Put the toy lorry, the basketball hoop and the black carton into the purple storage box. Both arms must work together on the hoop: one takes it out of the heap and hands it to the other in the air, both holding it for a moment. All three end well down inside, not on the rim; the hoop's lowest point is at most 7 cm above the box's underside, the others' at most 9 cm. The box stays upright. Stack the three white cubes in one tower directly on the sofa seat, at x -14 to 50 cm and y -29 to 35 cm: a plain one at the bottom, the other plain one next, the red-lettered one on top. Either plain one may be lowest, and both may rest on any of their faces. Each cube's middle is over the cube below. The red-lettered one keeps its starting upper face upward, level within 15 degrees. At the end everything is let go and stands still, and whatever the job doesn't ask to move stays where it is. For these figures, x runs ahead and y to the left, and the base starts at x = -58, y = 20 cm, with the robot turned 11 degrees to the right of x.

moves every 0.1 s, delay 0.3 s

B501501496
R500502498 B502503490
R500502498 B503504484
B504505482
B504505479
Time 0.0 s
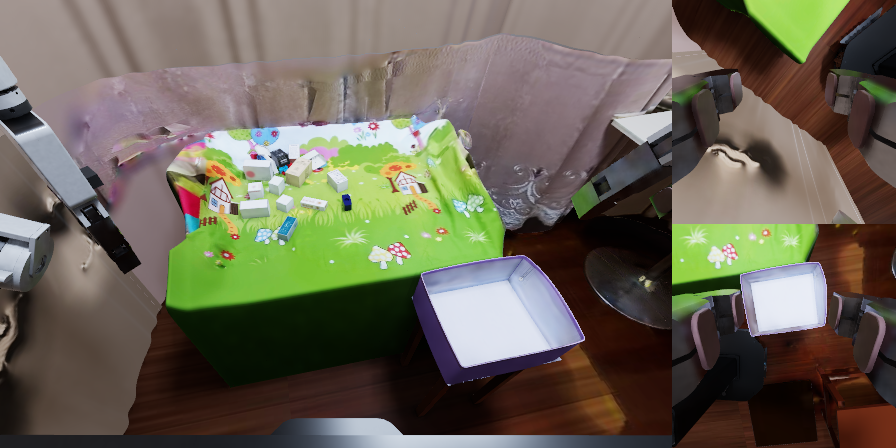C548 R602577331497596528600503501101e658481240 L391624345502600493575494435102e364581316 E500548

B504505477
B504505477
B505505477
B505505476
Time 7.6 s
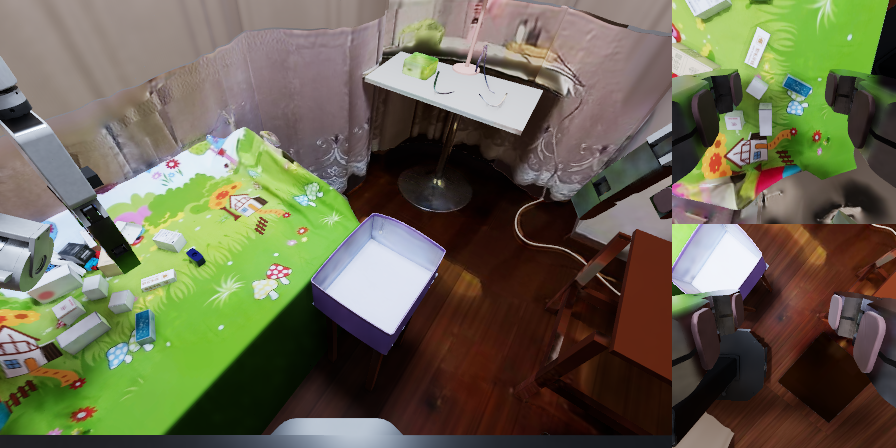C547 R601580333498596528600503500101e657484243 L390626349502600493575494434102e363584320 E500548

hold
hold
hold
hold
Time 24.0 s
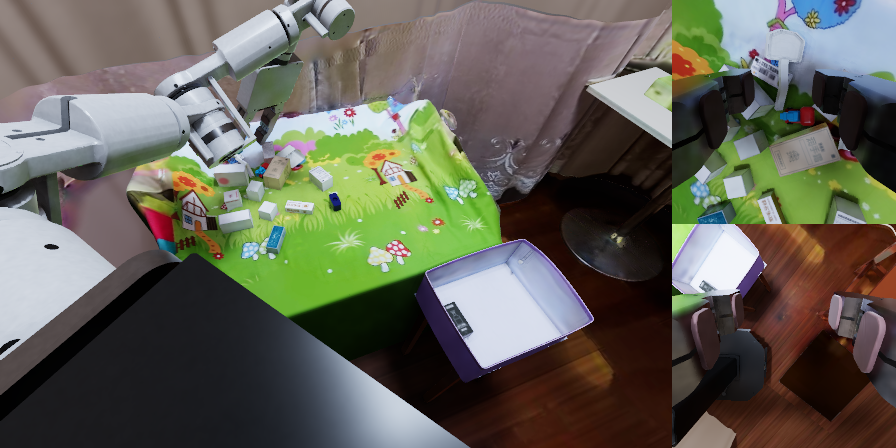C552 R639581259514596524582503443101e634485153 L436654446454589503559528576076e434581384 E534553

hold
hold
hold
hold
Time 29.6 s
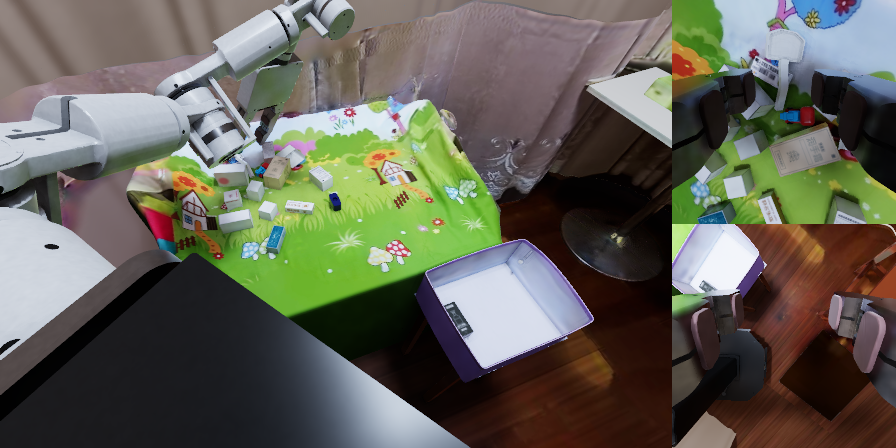C552 R639581259514596524582503443101e634485152 L436654446454589503559528576077e434581384 E534553

L496511500501500502462
L492522499503501503462
L488529498503501503505
L485531499503501503500
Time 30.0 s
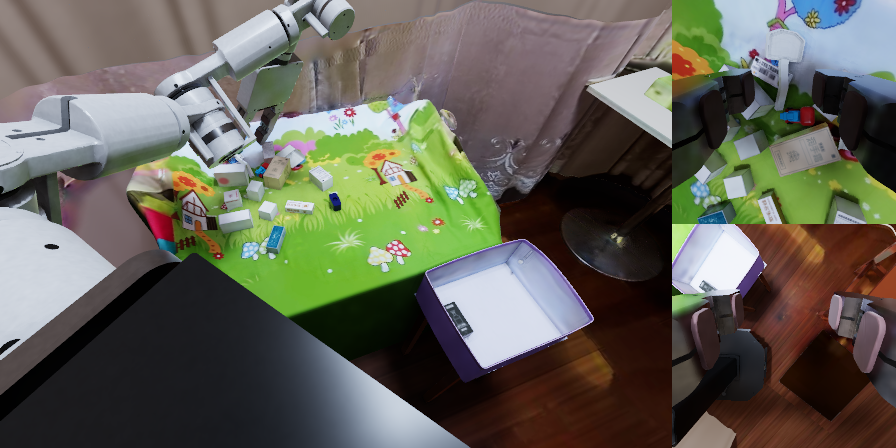C552 R639581259514596524582503443101e634485152 L435657446453588504559528576036e432585383 E534553

L486526500
L489519501
L492514501
L494511501
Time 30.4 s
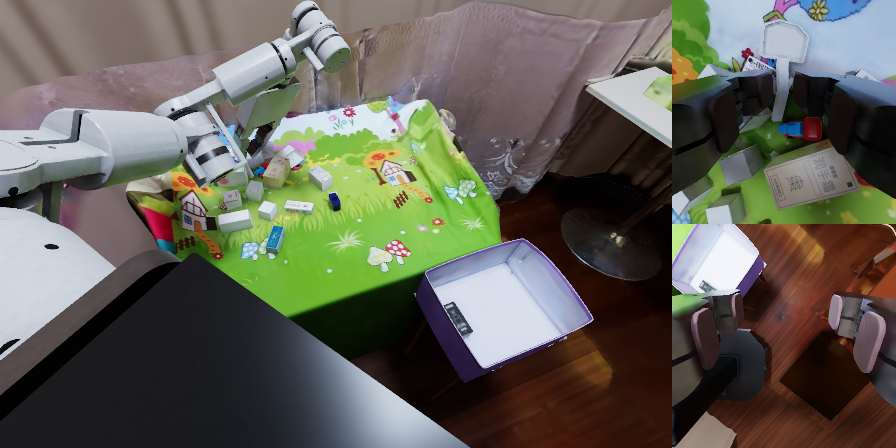C552 R639581259514596524582503443101e634485153 L430667446450586508559528576038e429592382 E534553

L495507500
L496504500
L498503500
L499502500
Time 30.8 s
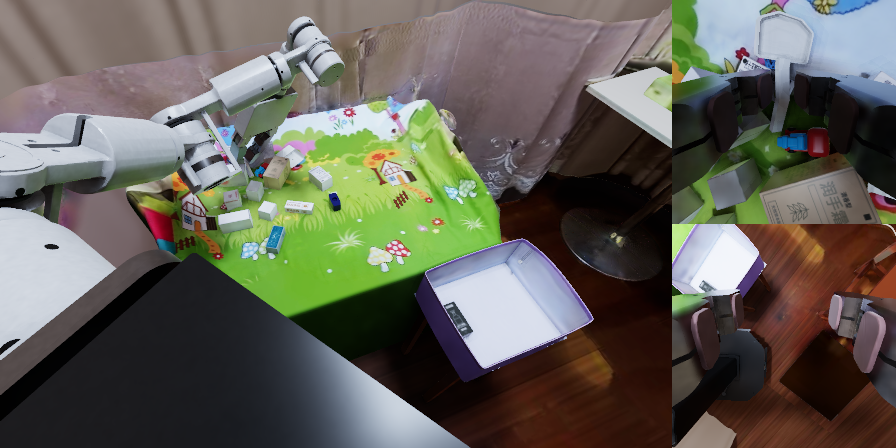C552 R639581259514596524582503443101e634485152 L427672446450586508559527576038e426595381 E534553

L500501500500500500489
L500500500500500500485
hold
L500500500500500500505
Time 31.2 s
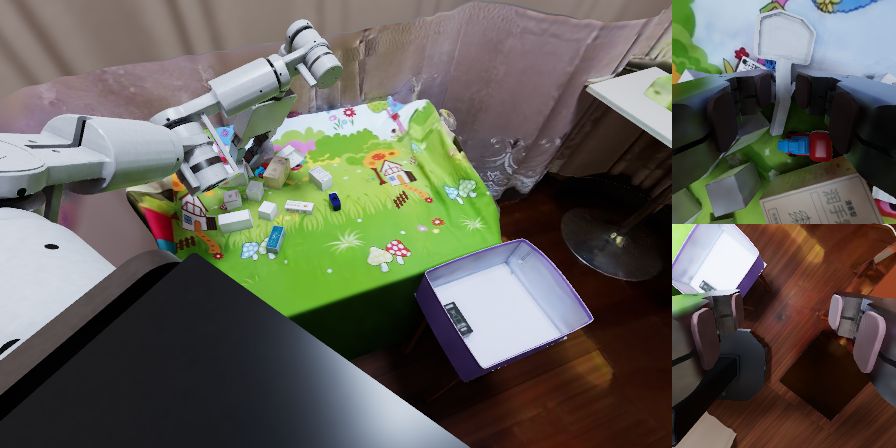C552 R639581259514596524582503443101e634485152 L427672446450586508559527576025e425596381 E534553

hold
hold
hold
hold
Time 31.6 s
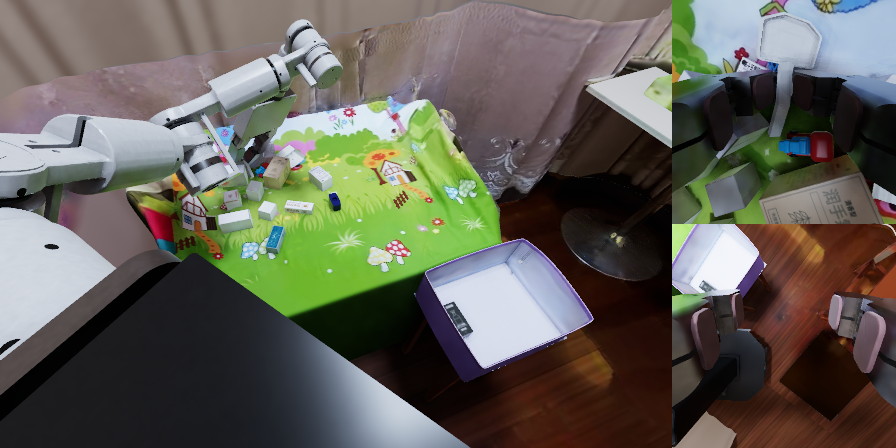C552 R639581259514596524582503443101e634485152 L427672446450586508559527576022e425596381 E534553

hold
hold
L499496501
L498492501
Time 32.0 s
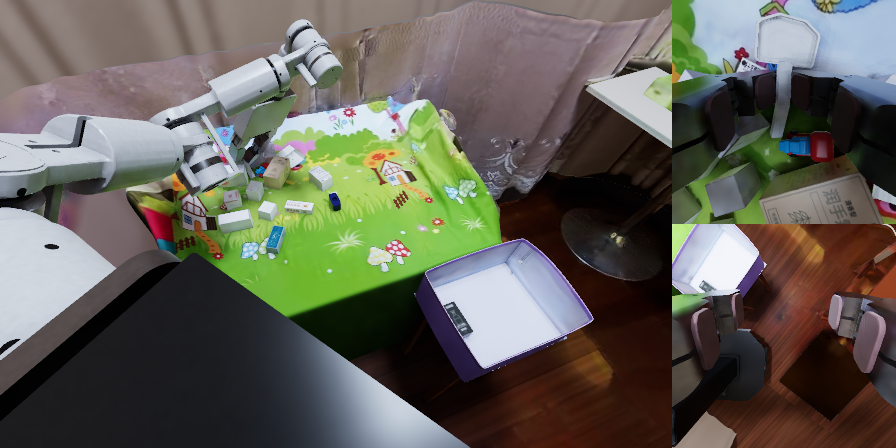C552 R639581259514596524582503443101e634485152 L427672446450586508559527576022e425596381 E534553

L497486502
L497480504
L500475502
L503472499
